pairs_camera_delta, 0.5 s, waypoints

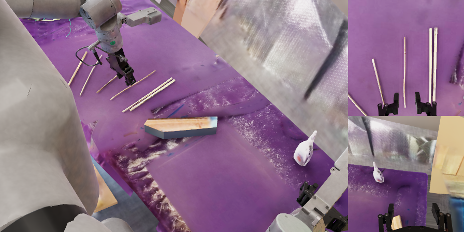R 288 160 797, 57 -10 82, 70 57 -42, 70. L -137 -108 1196, 12 53 84, 68 58 -45, 30. Camera 940, 0 -61 -79

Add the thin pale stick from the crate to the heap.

L: position x=+18 y=+5 z=+44 rotation rx=+0.2 ry=+0.2 rz=+0.5 grip=-16
